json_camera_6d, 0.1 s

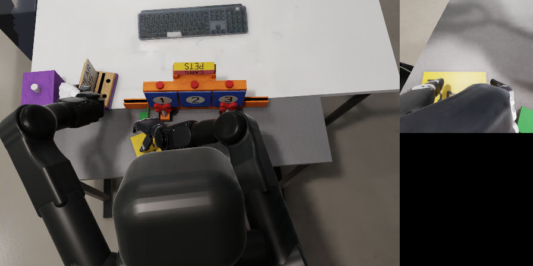R -210 26 1167, -54 55 63, -40 -83 39, 66, tips -22 76 170, -24 155 176, -27 102 120, -46 104 116, -64 103 111. L -386 -154 1120, 14 -38 91, -99 -8 12, 4, tips -5 99 162, -4 129 171, 7 100 122, 26 105 118, 44 108 116. Camera 1146, -2 -31 -95
{"right": {"position": [-0.210, 0.026, 1.167], "rotation": [-0.744, 0.040, -0.667, -0.395, -0.831, 0.391], "gripper": 0.066, "thumb": [-0.022, 0.076, 0.170], "index": [-0.024, 0.155, 0.176], "middle": [-0.027, 0.102, 0.120], "ring": [-0.046, 0.104, 0.116], "little": [-0.064, 0.103, 0.111]}, "left": {"position": [-0.386, -0.154, 1.120], "rotation": [-0.028, 0.920, 0.391, -0.990, -0.079, 0.116], "gripper": 0.004, "thumb": [-0.005, 0.099, 0.162], "index": [-0.004, 0.129, 0.171], "middle": [0.007, 0.100, 0.122], "ring": [0.026, 0.105, 0.118], "little": [0.044, 0.108, 0.116]}}

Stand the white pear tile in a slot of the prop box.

{"right": {"position": [-0.210, 0.026, 1.167], "rotation": [-0.744, 0.040, -0.667, -0.395, -0.831, 0.391], "gripper": 0.072, "thumb": [-0.022, 0.077, 0.170], "index": [-0.024, 0.155, 0.176], "middle": [-0.027, 0.102, 0.120], "ring": [-0.046, 0.104, 0.116], "little": [-0.064, 0.103, 0.111]}, "left": {"position": [-0.385, -0.152, 1.124], "rotation": [-0.025, 0.922, 0.387, -0.990, -0.076, 0.116], "gripper": 0.000, "thumb": [-0.005, 0.099, 0.162], "index": [-0.004, 0.129, 0.171], "middle": [0.007, 0.100, 0.122], "ring": [0.026, 0.105, 0.118], "little": [0.044, 0.108, 0.116]}}
